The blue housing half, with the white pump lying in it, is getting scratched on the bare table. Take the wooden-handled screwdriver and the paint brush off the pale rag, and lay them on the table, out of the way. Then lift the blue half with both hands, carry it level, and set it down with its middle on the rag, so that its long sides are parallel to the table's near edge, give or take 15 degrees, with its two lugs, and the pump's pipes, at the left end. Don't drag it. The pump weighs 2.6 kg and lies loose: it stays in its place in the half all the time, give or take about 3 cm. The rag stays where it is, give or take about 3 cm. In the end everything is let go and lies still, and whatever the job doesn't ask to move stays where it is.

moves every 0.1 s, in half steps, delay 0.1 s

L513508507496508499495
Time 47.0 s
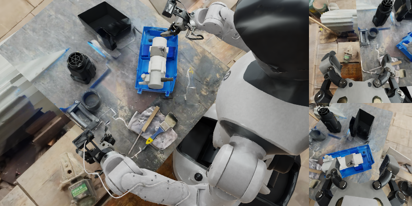C573 R510761415423556530534497594121e625758371 L440761288443560556571501570120e545752230

L523518514492516498495
L544532523486528499486
L556542530480538497489
L567550535476546496481
L571554536474548496486
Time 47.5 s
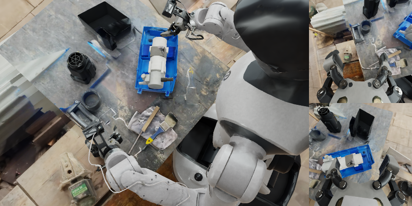C573 R510761415423556530534497594120e625758371 L449767293457567561586508551104e544750225

L573556537474550496480
L573552539474552496487e447462448
L569550538474552496480e432456450
L570554534474552498486
L571552538474552498480
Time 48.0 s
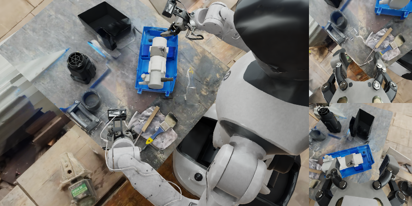C573 R510761415423556530534497594120e625758371 L468780303488581557599511505074e533743216

L570550540474550496486e428474509
L570550540476550496480e422472516
L569554536474552498486
L562560534478546499484
L551564533484536498490
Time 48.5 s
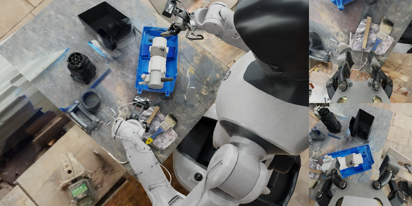C573 R510761415423556530534497594120e625758371 L486794312512592536591504459044e519739221

L531566518490518498494e477498525
L511562507496506499500e485494509
L500538494
L503512497
hold
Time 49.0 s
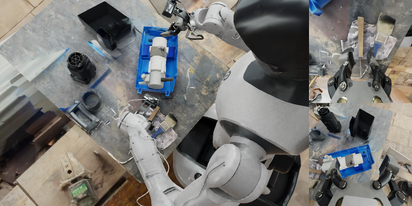C573 R510761415423556530534497594120e625758371 L491807315517594529586500448036e515740227

hold
L506526508490500506500
L512552517481500512500
L518558521481502510500e485506544
L513554515486500507500e477496534
L501544504491500504500
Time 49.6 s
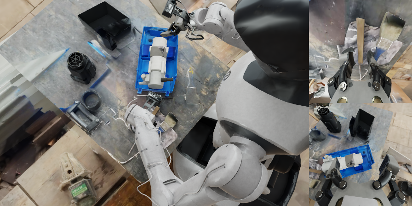C573 R510761415423556530534497594120e625758371 L493817318511598518586500449036e514742234

L504534501
L500518500500500500465
L500508498500500500465e474480496
L502502499500502500478e474480496
L499502496498502501481
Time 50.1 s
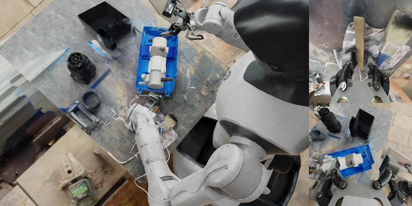C573 R510761415423556530534497594120e625758371 L493822319510598517586500448020e511740236

L500502498498500501481
L499502498500500500481
hold
L499502496
L499502496
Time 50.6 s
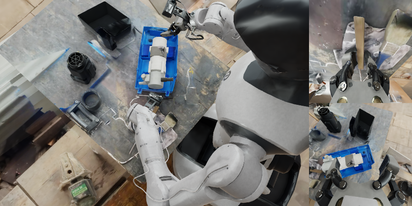C573 R510761415423556530534497594120e625758371 L493822319510598517586500448020e510740236

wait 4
L500478498
L500456498
L489436510501492502490
L479428518501486502490e464468495
L472448522502480500490e462468505
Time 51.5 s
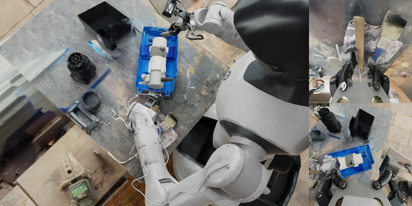C573 R510761415423556530534497594120e625758371 L493814318510598516588499452020e509738234

L466474520501478502490
L483492512500488502490
L496494507
L500494506
L500496506
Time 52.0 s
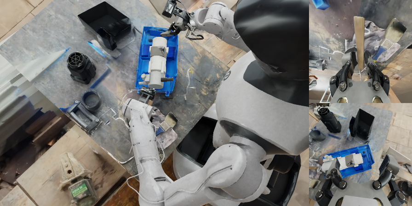C573 R510761415423556530534497594120e625758371 L488809320507598516592500462020e504734235

L500496506
L500496506
L500496506
L500496506
L499498504
L500498502
hold
L465496502502496500490
L429492503502494500490
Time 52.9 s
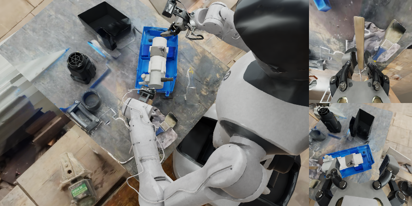C573 R510761415423556530534497594120e625758371 L487809321507598517593500462020e503734238

L393490515500490500490
L380490528500488500490
L387498558502486500490e461470591
L401506583502486500490e468466620
L428526581500492502490
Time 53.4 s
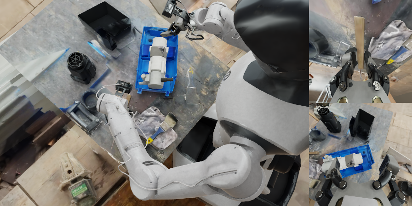C573 R510761415423556530534497594120e625758371 L460809332506598519596500472020e498729253

L448542569498492501490
L475558535
L491560510
L498550491
L501532494
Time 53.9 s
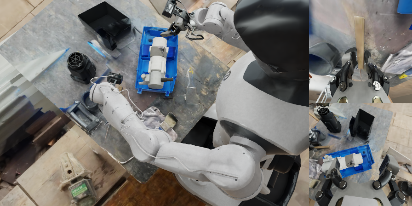C573 R510761415423556530534497594120e625758371 L453820341504598518597501475020e499725276

L498514500500500500524
L500504500500500500524
L500502498500500500519
hold
hold
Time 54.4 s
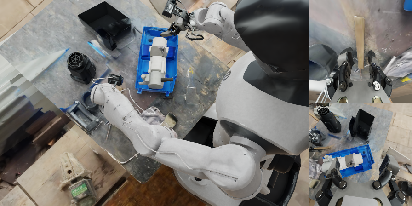C573 R510761415423556530534497594120e625758371 L453823341504598518597501475043e500725278

hold
L500468498
L500434500
L517414488504508499500
L540412471507516498500
L562446441507524498500
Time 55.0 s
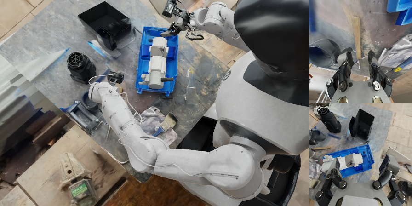C573 R510761415423556530534497594120e625758371 L456810338506598518596499472043e496726265

L579478429509528498500e496500373
L592500418507530496500e502492375
L591502413505532495500
L593500414507532496500
L593500416507532496500
